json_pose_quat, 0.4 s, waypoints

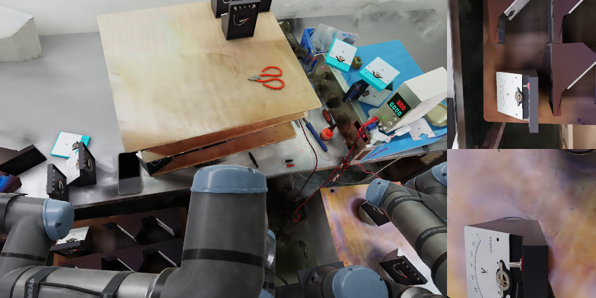R 219 -432 38, 1 -3 -100, -39 92 -3, 16. L 300 648 142, 4 0 -100, -100 0 -4, 87. Camera 53 278 1027, 43 -16 -89, -19 -98 9
{"right": {"position": [0.219, -0.432, 0.038], "rotation": [0.001, -0.200, 0.980, -0.016], "gripper": 0.016}, "left": {"position": [0.300, 0.648, 0.142], "rotation": [0.016, -0.706, 0.708, -0.013], "gripper": 0.087}}

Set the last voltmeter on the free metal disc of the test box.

{"right": {"position": [0.220, -0.433, 0.041], "rotation": [0.002, -0.199, 0.980, -0.017], "gripper": 0.045}, "left": {"rotation": [0.014, -0.706, 0.708, -0.015], "gripper": 0.088}}
